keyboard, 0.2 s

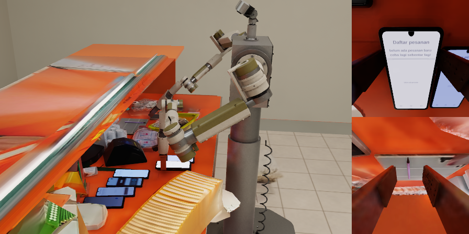R -150 805 2269, -66 75 9, -12 0 -99, 39. L -57 860 1699, 0 100 0, 4 0 100, 79. Camera 884, 0 34 94, 100 0 0

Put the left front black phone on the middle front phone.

R> x1 L> x36
